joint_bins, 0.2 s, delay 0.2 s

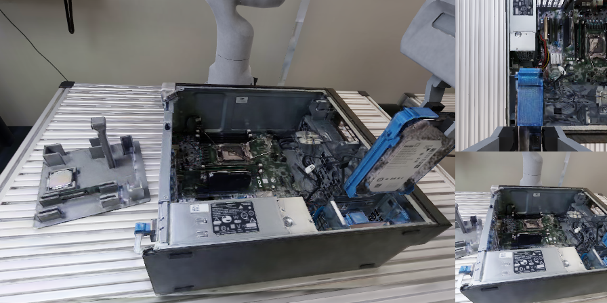R joints 13 9 25 -111 -4 118 151, 471 349 339, -1 0 -100, -92 -39 1, 22. Camera 765 150 477, -71 -11 -69, -26 96 11

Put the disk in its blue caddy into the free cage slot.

128 129 128 126 128 130 128 0
